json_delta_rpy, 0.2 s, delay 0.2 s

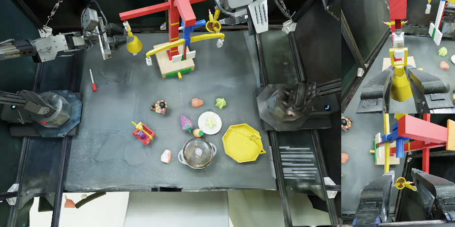R 136 -140 412, 29 56 -78, 83 26 50, 27. L 219 133 230, 27 -94 -20, -96 -27 0, 14. Camera -257 -3 828, 29 0 -96, -2 -100 0

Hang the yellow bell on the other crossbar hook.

{"right": {"grip": 0.44}, "left": {"position": {"x": 0.7, "y": 0.0, "z": 0.3}, "grip": 0.00}}
